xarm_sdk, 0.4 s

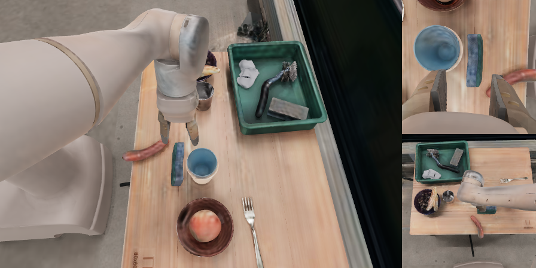R 470 -34 144, 0 -27 -96, -100 4 -1, 65. Camera 502 -329 754, 4 45 -89, 100 -7 0
arm.set_servo_cartesian([469.8, -34.0, 143.5, -179.4, -15.8, -92.6])
arm.set_gripper_position(343)

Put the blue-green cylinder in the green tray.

arm.set_servo_cartesian([459.7, -8.0, 122.8, -180.4, -15.9, -93.2])
arm.set_gripper_position(348)
